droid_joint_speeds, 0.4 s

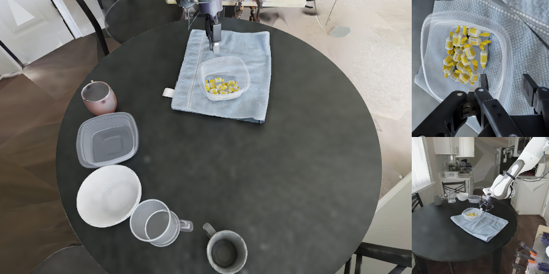R joints 123 -27 -139 -139 -11 183 -116, 585 -99 100, 48 13 -87, -84 -23 -49, 45. Camera 1220 -106 676, -45 -1 -89, -4 100 0

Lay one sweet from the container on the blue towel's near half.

[0.72, -0.29, -0.48, 0.93, -0.25, -1.20, 0.35, 0.72]
